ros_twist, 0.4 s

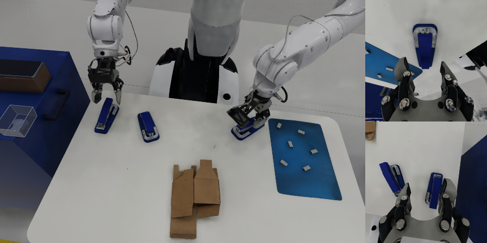R 419 -369 117, 68 4 -73, 6 -100 1, 69. L 403 141 66, -1 -1 -100, -79 -61 1, 67. Camera 926 -90 729, -59 -2 -81, -7 100 3

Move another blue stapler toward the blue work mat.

right_twist: {linear: {x: -0.025, y: -0.055, z: -0.030}, angular: {x: 0.04, y: 0.65, z: -0.21}}
right_gripper: {position: 0.067}
left_twist: {linear: {x: 0.000, y: 0.000, z: -0.004}, angular: {x: 0.01, y: 0.00, z: -0.01}}
left_gripper: {position: 0.067}
